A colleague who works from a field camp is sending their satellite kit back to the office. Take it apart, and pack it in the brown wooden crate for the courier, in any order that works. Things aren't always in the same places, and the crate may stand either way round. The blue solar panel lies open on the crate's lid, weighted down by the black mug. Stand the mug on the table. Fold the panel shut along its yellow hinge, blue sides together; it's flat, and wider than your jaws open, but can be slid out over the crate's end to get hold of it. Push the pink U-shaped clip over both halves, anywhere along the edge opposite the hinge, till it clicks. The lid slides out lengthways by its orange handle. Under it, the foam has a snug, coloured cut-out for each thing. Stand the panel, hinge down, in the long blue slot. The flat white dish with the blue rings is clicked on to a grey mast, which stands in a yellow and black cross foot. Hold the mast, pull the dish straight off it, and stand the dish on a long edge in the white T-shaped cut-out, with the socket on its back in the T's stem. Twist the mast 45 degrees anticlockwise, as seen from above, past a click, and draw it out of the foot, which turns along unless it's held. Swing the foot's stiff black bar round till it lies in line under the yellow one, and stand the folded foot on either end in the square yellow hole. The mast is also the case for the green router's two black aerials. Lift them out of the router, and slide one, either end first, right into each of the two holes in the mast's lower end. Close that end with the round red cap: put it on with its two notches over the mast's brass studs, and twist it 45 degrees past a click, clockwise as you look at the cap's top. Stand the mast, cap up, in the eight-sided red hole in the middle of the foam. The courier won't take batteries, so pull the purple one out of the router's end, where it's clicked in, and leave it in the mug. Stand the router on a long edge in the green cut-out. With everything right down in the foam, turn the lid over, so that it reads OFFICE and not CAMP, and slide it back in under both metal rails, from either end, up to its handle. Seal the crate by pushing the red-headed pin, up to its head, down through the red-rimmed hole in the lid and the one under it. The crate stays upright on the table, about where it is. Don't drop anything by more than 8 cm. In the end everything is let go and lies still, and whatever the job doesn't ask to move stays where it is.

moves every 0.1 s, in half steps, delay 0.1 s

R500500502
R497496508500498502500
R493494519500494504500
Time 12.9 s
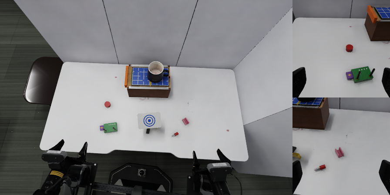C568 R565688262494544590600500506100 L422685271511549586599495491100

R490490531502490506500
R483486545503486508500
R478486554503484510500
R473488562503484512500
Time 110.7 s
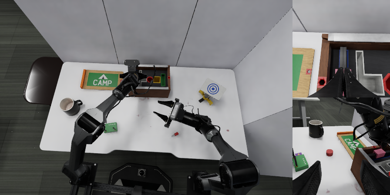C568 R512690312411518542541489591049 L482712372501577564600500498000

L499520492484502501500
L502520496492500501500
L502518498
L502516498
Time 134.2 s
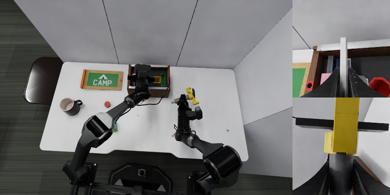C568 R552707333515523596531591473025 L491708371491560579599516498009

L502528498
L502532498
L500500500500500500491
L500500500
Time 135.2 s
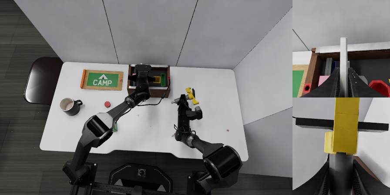C568 R552707333515523596531591473025 L492708371492559581599515499009

L516506493496502502491
L519506493
L521506490
L515510487496504500491
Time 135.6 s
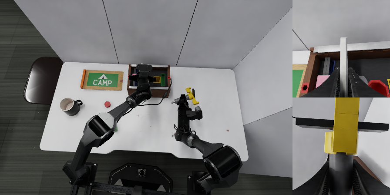C568 R552707333515523596531591473025 L493708371491559580599516499009

L511514485
L509520483494502498491
L509520481
L507516481
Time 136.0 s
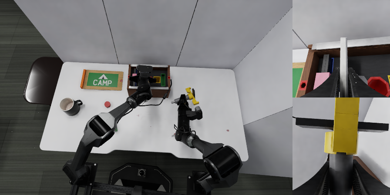C568 R552707333515523596531591473025 L493710371491560579599517499009

L507516481
L507510483
L503512488494502494491
L497514490491500493492
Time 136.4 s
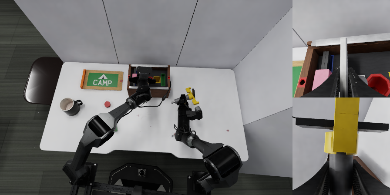C568 R552707333515523596531591473025 L493712370492560579599516498009

L494514494489500491491
L492514497489500491491
L490512499491500491492
L490510501491500491491
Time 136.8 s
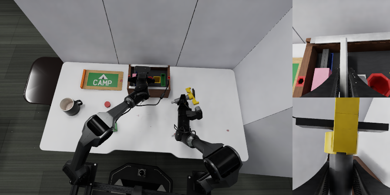C568 R552707333515523596531591473025 L492713370494563577599511499009

L492514499491500493492
L494516496492502495492
L494518496494502494492
L494520496494502494491
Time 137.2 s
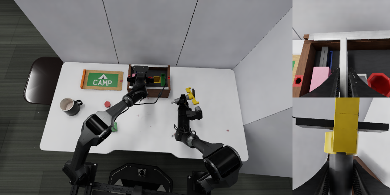C568 R552707333515523596531591473025 L491715371497566575600507498009

L494520494492500495491
L496520494494500496492
L498520494
L497524492
